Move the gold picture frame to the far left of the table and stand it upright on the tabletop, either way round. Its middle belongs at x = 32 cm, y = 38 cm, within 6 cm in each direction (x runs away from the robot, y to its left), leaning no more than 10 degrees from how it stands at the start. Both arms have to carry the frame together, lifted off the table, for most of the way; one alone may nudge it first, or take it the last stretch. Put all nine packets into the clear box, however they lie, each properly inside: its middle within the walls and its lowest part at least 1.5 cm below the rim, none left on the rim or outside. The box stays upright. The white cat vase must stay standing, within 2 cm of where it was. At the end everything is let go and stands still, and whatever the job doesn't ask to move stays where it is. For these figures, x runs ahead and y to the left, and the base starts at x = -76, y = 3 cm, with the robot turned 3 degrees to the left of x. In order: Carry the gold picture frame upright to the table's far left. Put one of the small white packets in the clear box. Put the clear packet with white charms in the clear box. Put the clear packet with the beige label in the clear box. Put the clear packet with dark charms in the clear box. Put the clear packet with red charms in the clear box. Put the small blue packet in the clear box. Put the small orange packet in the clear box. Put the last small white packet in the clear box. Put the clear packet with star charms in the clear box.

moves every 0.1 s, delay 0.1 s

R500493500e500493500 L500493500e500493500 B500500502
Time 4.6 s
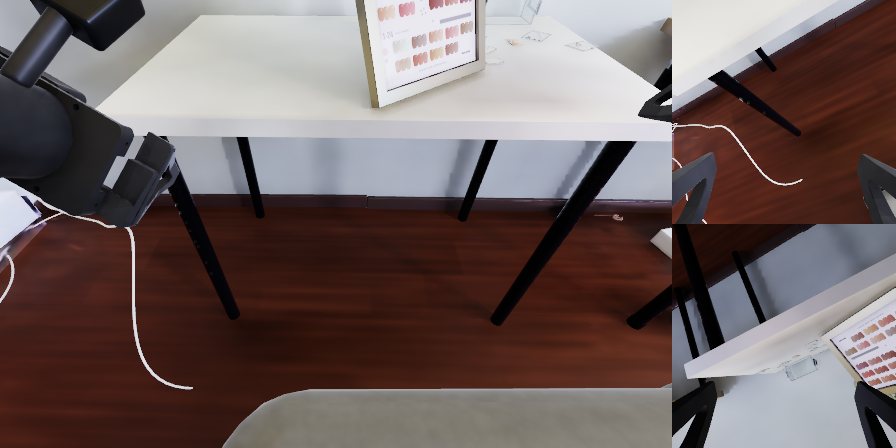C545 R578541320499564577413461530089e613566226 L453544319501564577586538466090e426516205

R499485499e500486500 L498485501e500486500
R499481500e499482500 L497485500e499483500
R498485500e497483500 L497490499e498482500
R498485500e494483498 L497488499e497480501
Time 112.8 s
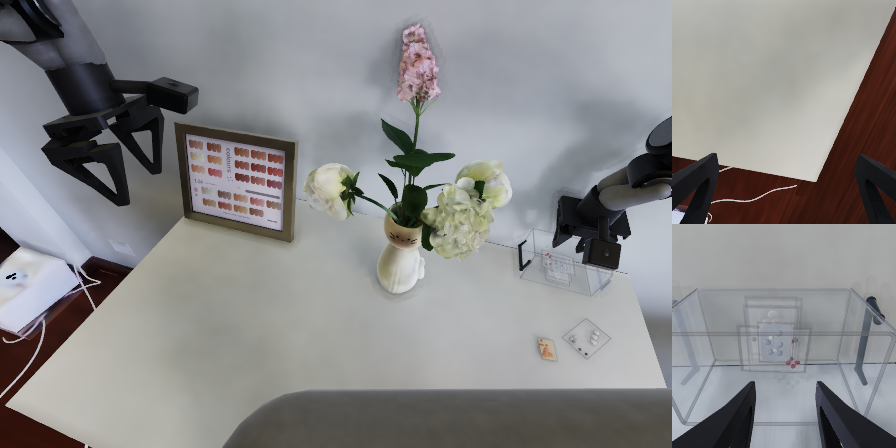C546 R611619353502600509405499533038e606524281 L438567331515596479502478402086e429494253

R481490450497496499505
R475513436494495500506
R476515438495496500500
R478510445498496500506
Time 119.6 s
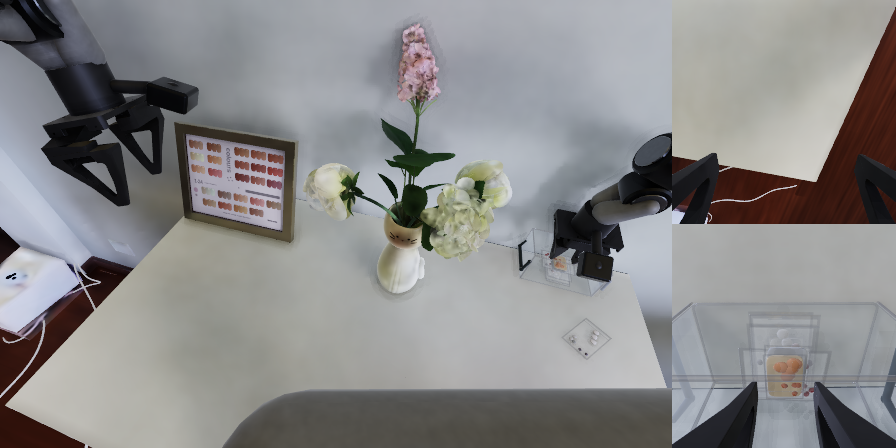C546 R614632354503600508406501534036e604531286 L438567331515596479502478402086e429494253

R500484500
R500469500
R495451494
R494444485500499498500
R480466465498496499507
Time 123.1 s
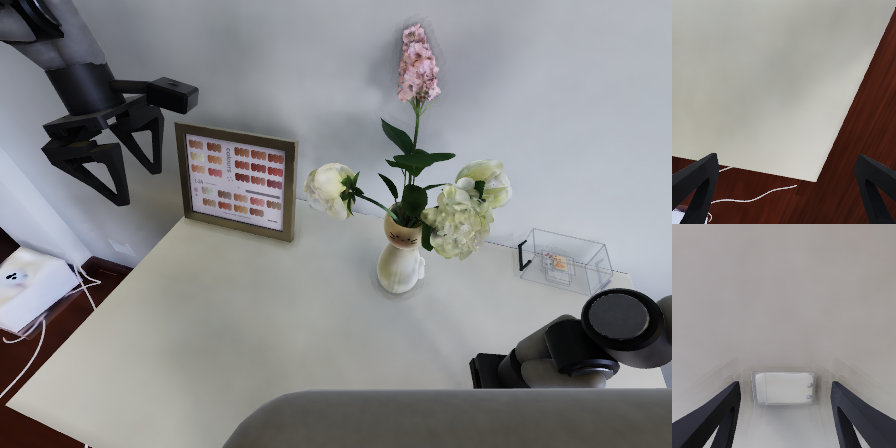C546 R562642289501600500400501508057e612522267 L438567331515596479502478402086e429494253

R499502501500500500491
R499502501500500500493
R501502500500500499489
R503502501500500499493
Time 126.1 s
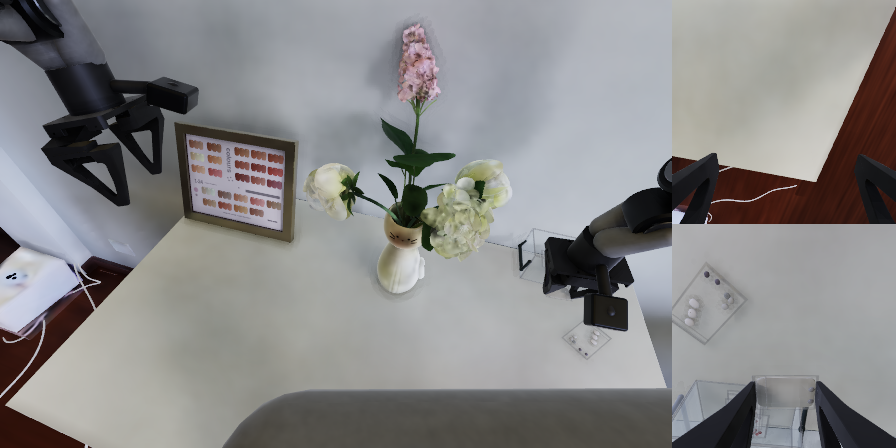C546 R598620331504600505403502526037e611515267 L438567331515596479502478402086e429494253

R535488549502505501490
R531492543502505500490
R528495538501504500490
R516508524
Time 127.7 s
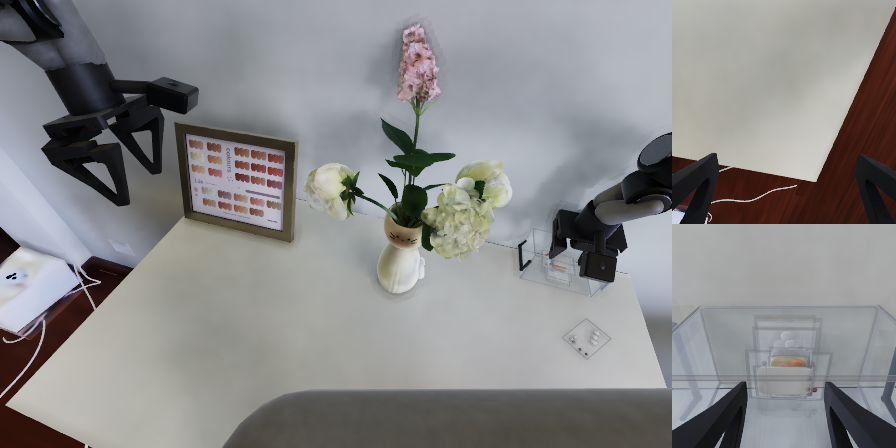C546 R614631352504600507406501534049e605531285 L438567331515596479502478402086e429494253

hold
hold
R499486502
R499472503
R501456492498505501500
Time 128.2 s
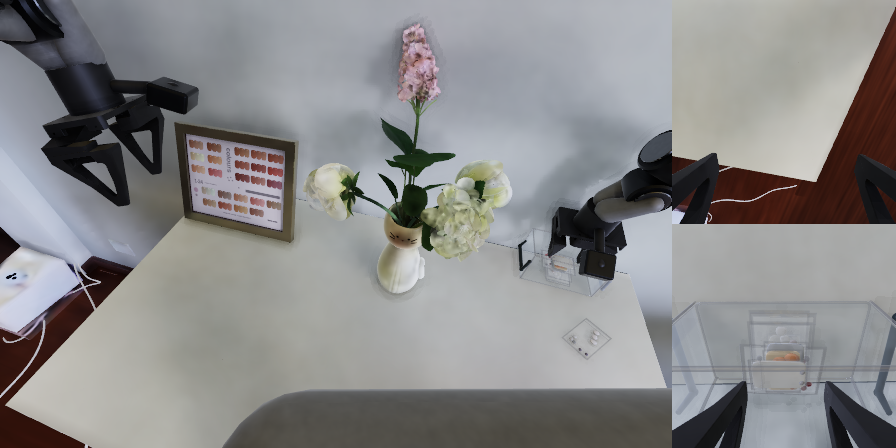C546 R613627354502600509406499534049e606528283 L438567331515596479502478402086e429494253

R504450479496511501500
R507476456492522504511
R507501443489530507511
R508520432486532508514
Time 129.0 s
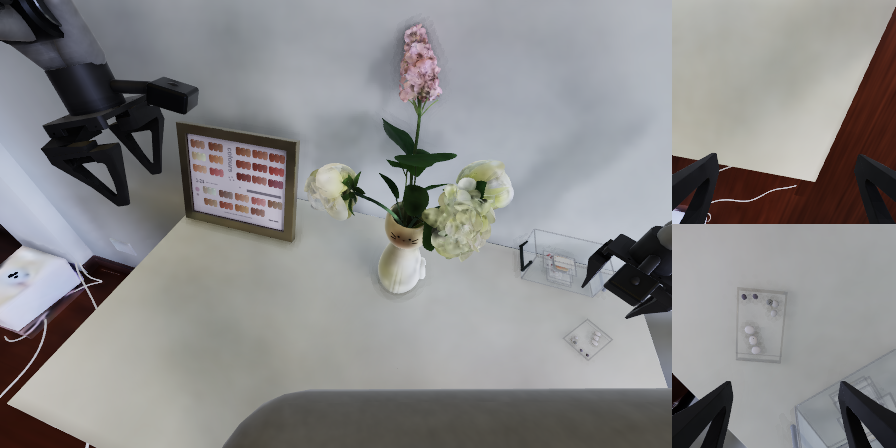C546 R614625320485598491446499584070e614517264 L438567331515596479502478402086e429494253

R497524488497503501500
R497514497
R498506498
R501501498
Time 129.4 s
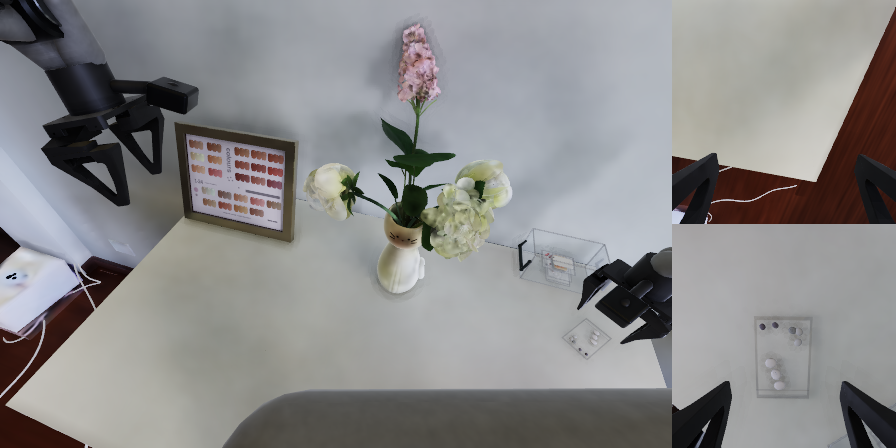C546 R612631317482598489448500585070e614520264 L438567331515596479502478402086e429494253

R502500498
R502500499
R502500499
hold
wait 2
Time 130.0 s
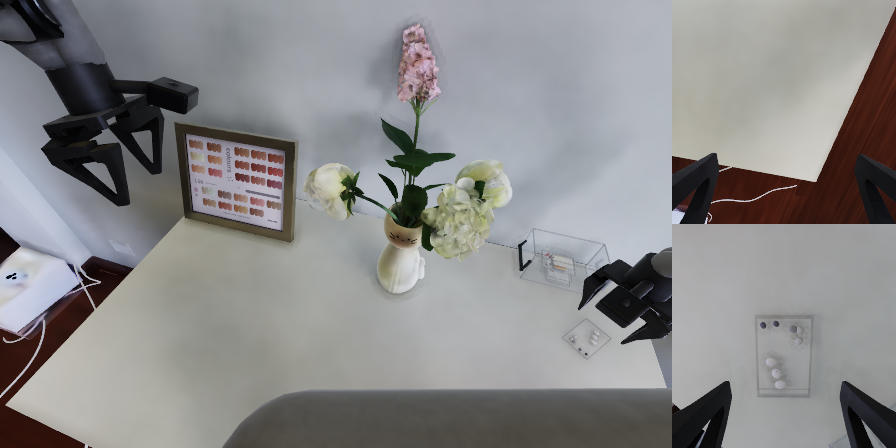C546 R613631317483598489448501585070e614521265 L438567331515596479502478402086e429494253

R499509499
R499520499
R497524498
R494522497
R495514500500500501495
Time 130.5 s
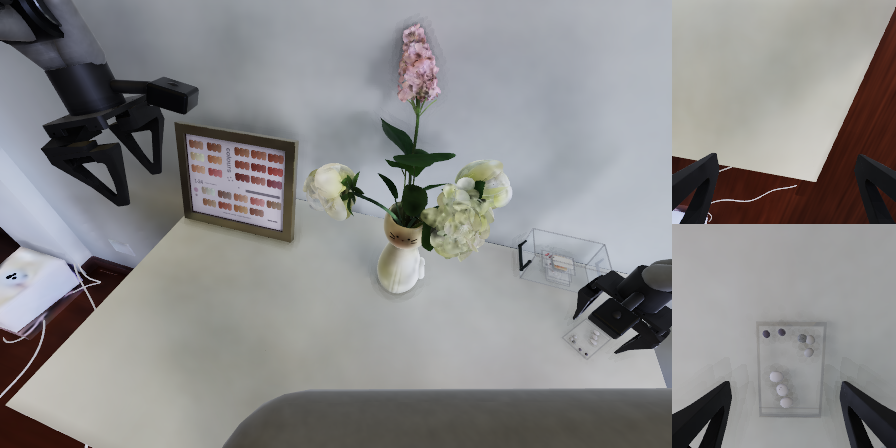C546 R613639316483598488448501585070e614524267 L438567331515596479502478402086e429494253

R498508502501500501495
R499505502500500500493
R499503501
R498502501500500500491
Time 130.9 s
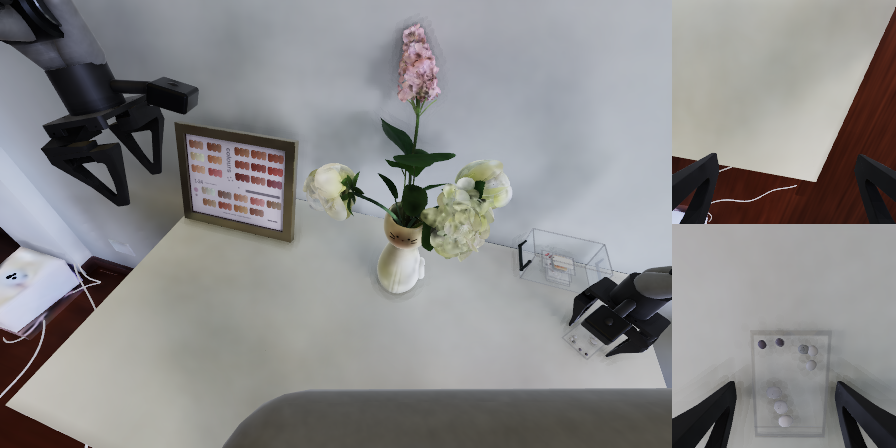C546 R613642316483598489448501586063e614526269 L438567331515596479502478402086e429494253

R499501501500500500493
R499501500500500500489
R499502499500500500493
R500501499499500500483
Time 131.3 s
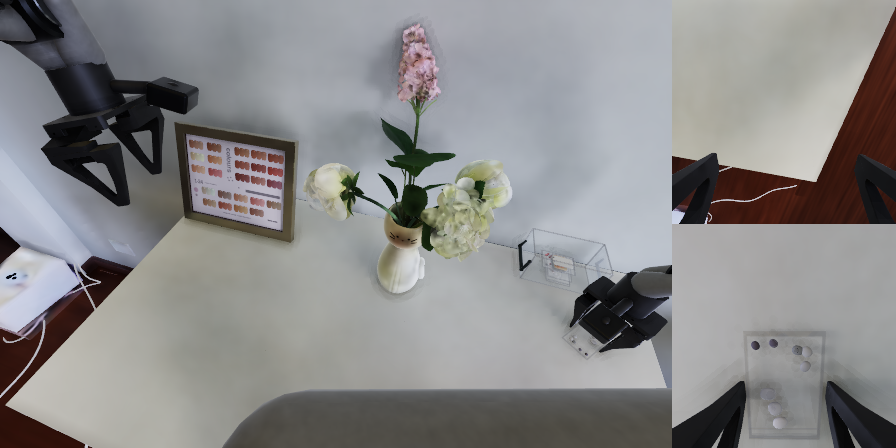C546 R612642317483598490448500586047e614526269 L438567331515596479502478402086e429494253

R500501499499500500487
R500494498499500500489
R500488499499500500489
R502472501500500500489
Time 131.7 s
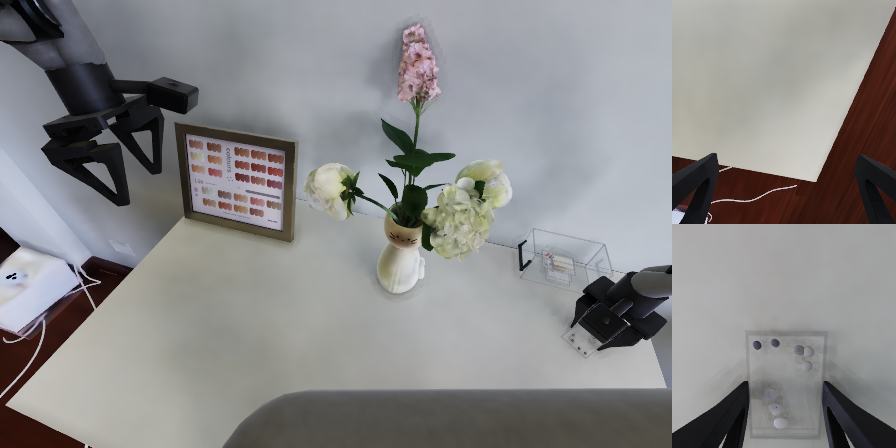C546 R612641317483598489448501585046e614525268 L438567331515596479502478402086e429494253

R503459503
R503470502
R502487500
R498499496
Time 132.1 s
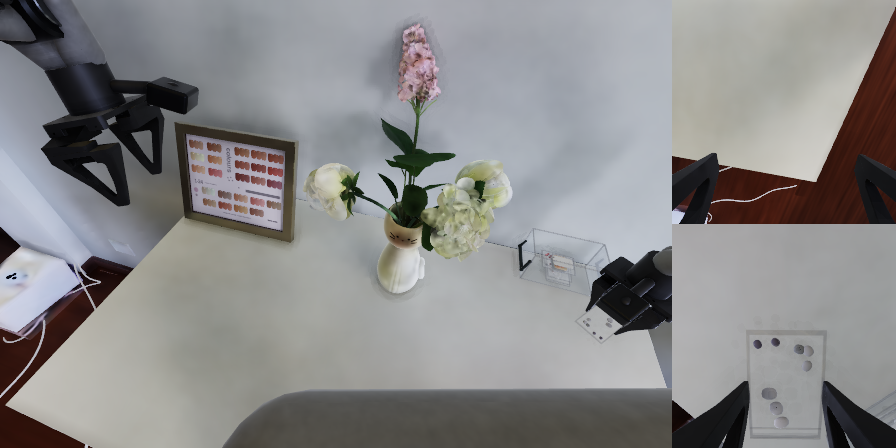C546 R615631318484598492449499586046e614520264 L438567331515596479502478402086e429494253

R497500496
R497499497
R497499497
R497499498
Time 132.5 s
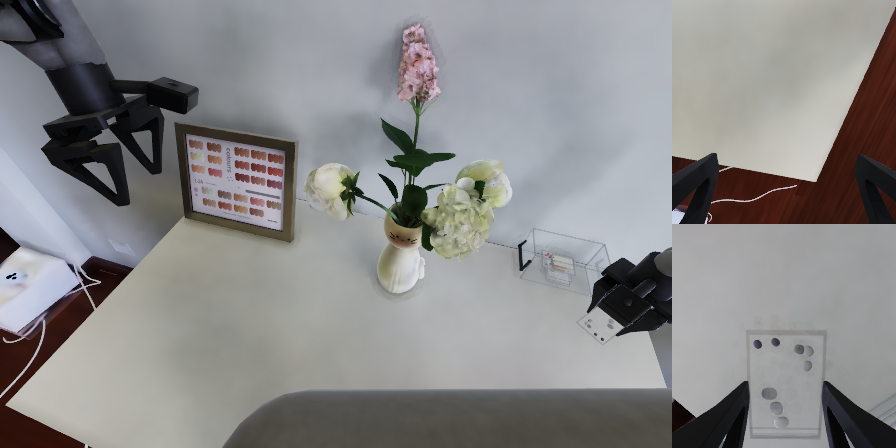C546 R614631318484598491449500586046e614520264 L438567331515596479502478402086e429494253

R498499499
hold
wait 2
R499491510503495497490
R498483520507490494490
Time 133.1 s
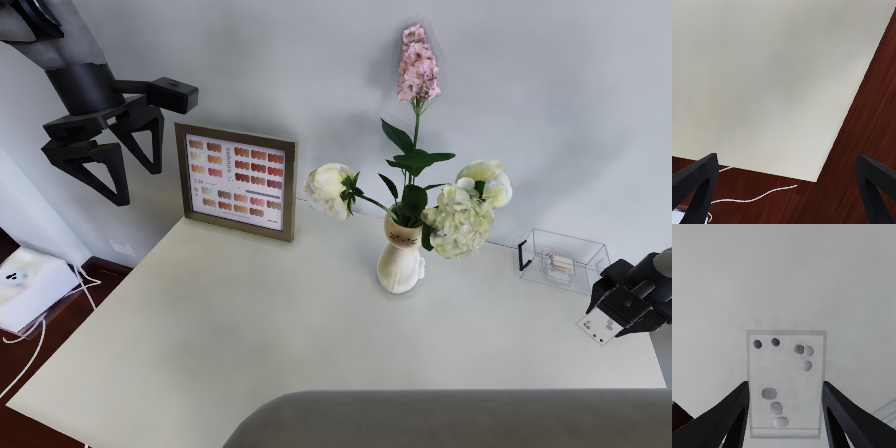C546 R613631317484598490447500585046e614519264 L438567331515596479502478402086e429494253

R497470538515482488490
R497461550520478485490
R497460556522475485490
R501464556522475484490
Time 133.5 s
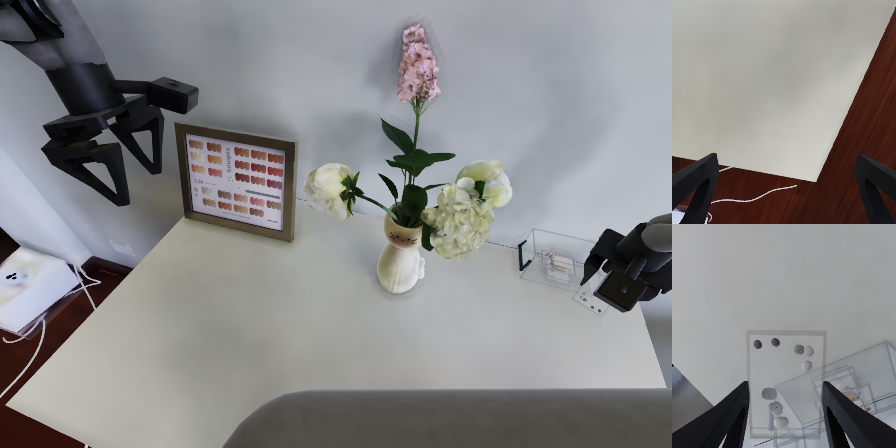C546 R613619333503599510424496565046e613514263 L438567331515596479502478402086e429494253

R503472554521476485490
R502478552520476486490
R501495538515483490490
R500508525509490494490
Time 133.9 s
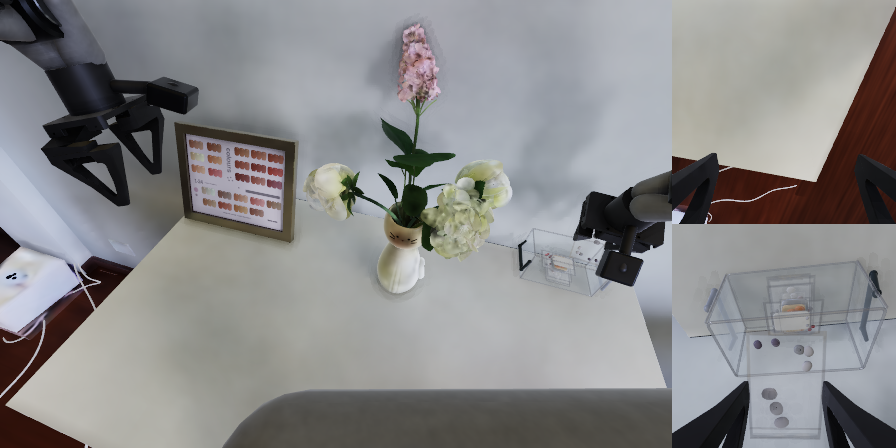C546 R614611352515591538407500538046e611513266 L438567331515596479502478402086e429494253

R500524510504495498490
R500534502
R499533498
R498528498
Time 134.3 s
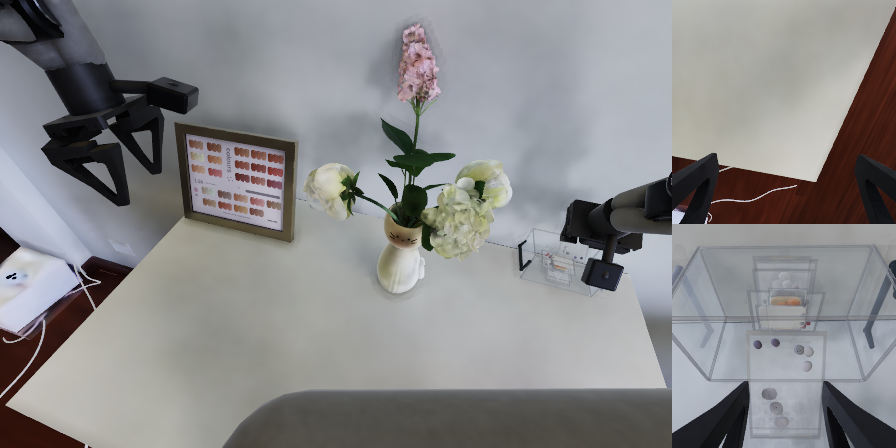C546 R614623353516590540406501535046e611518270 L438567331515596479502478402086e429494253

R498513501501500500514
R500502502501500500512
R500498502501500500509
R500497503
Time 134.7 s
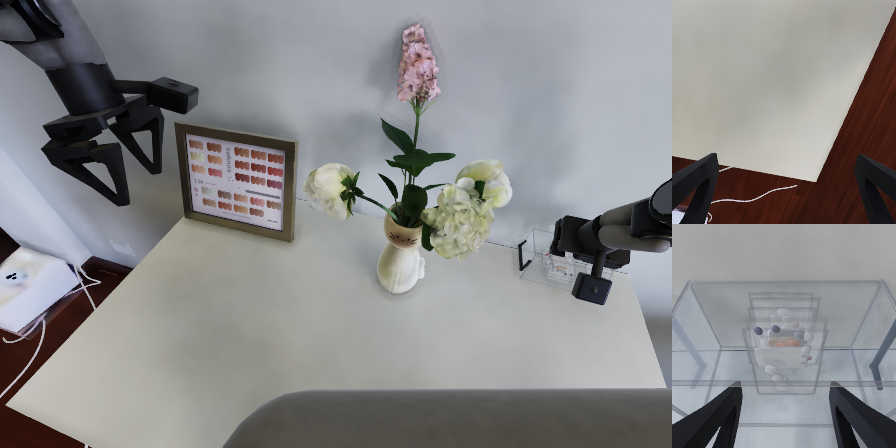C546 R614627352515590540406501535056e611521272 L438567331515596479502478402086e429494253

R501497503
R501496504
R501497502
R500497502
R500498502
R500498501
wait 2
R500485502
R501471502
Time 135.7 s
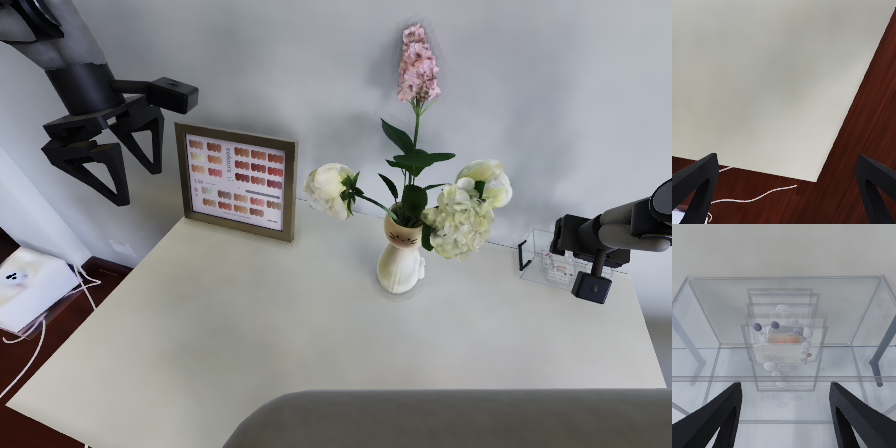C546 R614626353516590541406501534056e611520271 L438567331515596479502478402086e429494253

R498456489500500500510
R497449474500500500510
R495460457500501499520
R495473448500502499515
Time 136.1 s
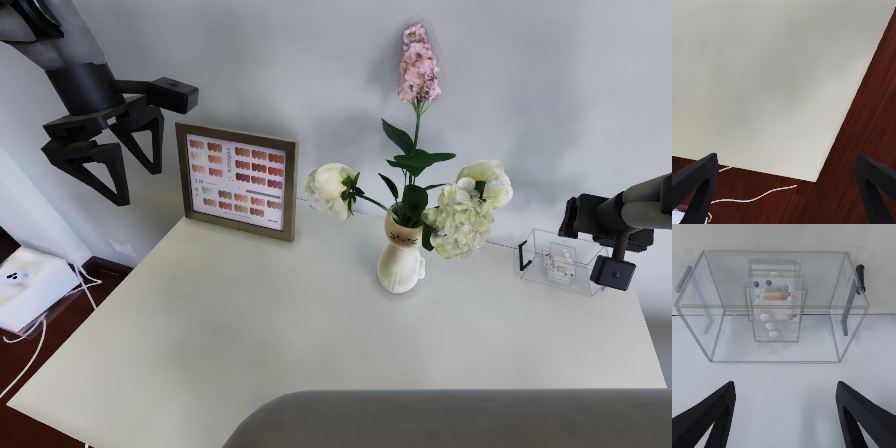C546 R611608346514589543405500532071e612510259 L438567331515596479502478402086e429494253

R494486456499502500514
R499489471500502499508
R502492488500501498505
R499495496
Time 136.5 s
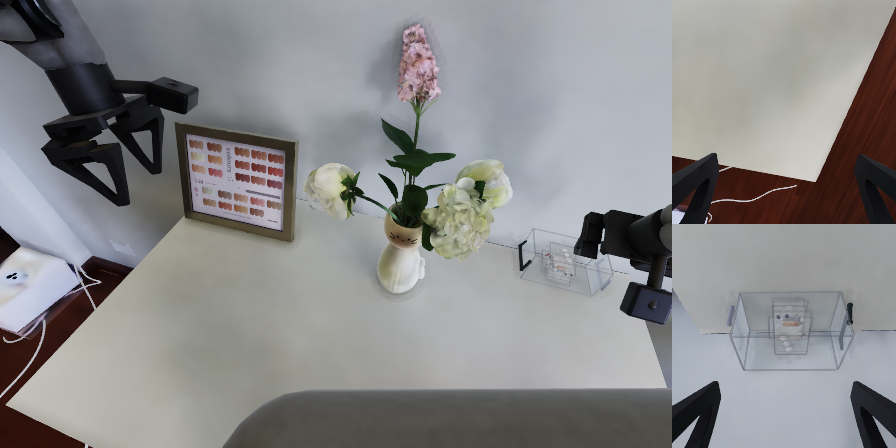C546 R608604333514590542406499534085e613505246 L438567331515596479502478402086e429494253

R501500497
R501501497
R501501497
R501501497
R500500498
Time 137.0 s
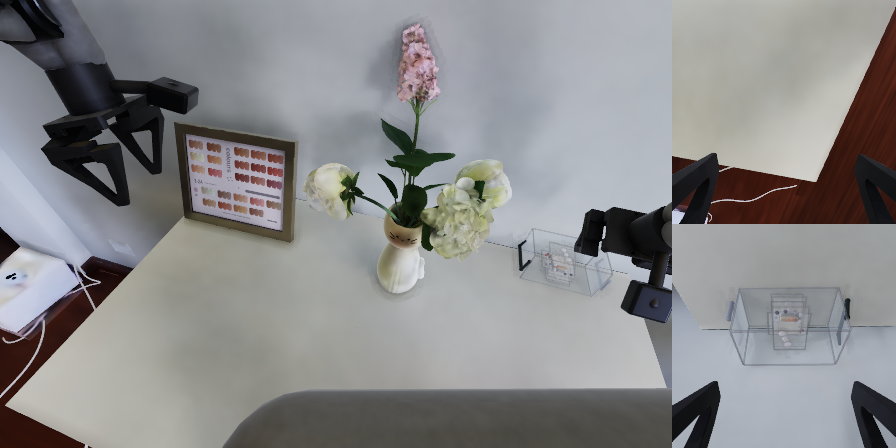C546 R609604333515590542406500534085e612505245 L438567331515596479502478402086e429494253

R500500498
hold
hold
hold
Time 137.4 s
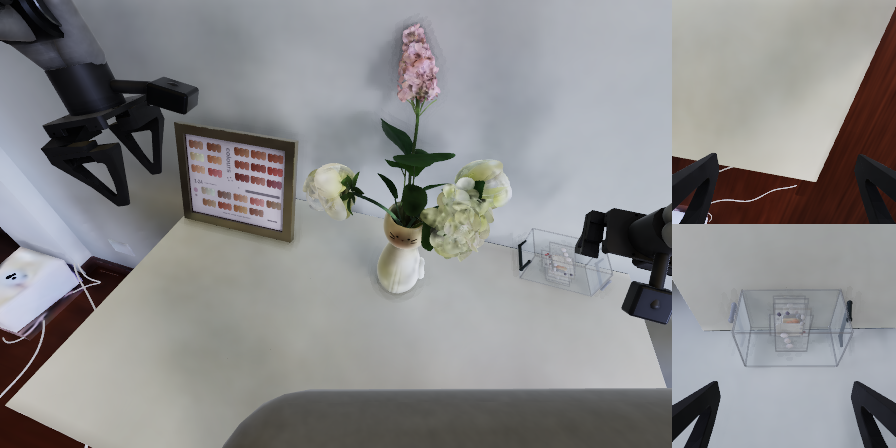C546 R609604333515590541406500534085e612505245 L438567331515596479502478402086e429494253

hold
hold
hold
hold
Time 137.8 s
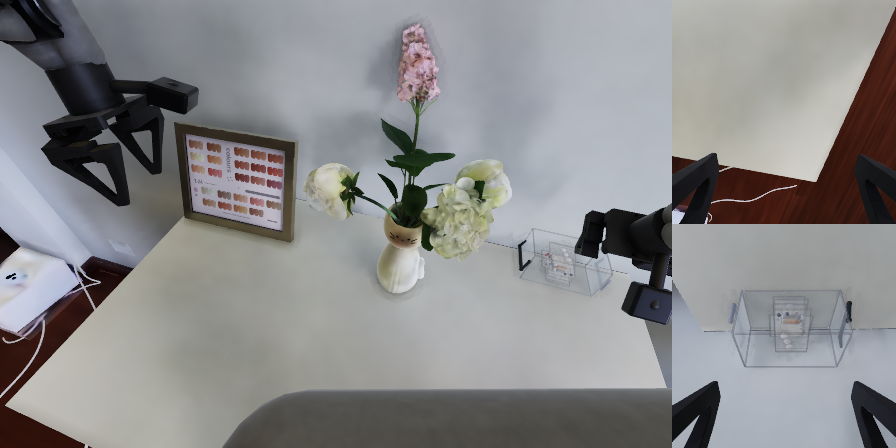C546 R609604333515590541406500534085e612505245 L438567331515596479502478402086e429494253

hold
hold
hold
hold
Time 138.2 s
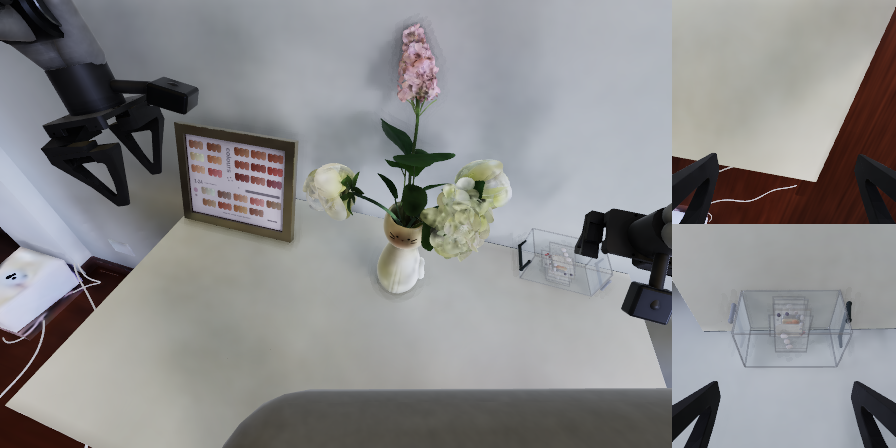C546 R609604333515590541406500534085e612505245 L438567331515596479502478402086e429494253

hold
hold
hold
hold
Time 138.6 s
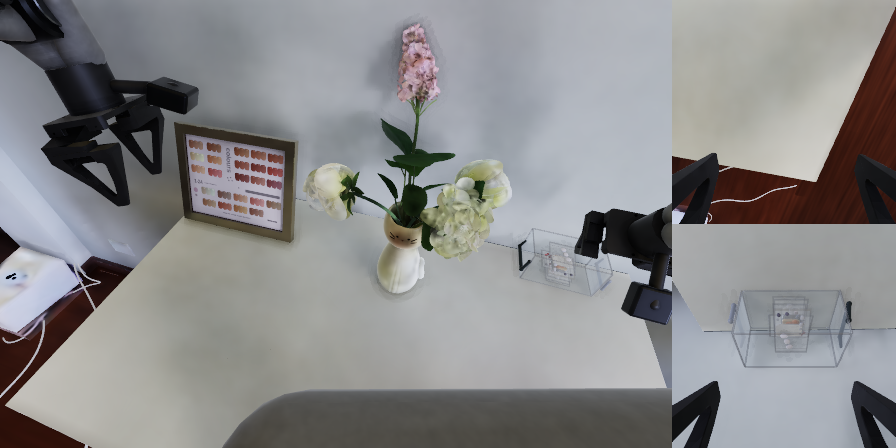C546 R609604333515590541406500534085e612505245 L438567331515596479502478402086e429494253

done
